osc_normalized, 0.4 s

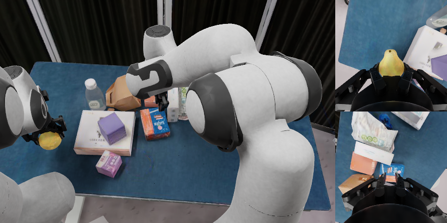R 504 28 133, 0 1 -100, -89 -46 0, 30. L 318 378 108, 0 -1 -100, 47 -88 1, 67. Camera -150 -105 1007, 58 9 -81, 15 -99 -1

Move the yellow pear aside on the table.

[-0.015, 0.126, -0.297, 0.006, -0.005, -0.135, 0.44, 0.014, 0.151, -0.289, 0.000, 0.000, 0.013, -0.06]
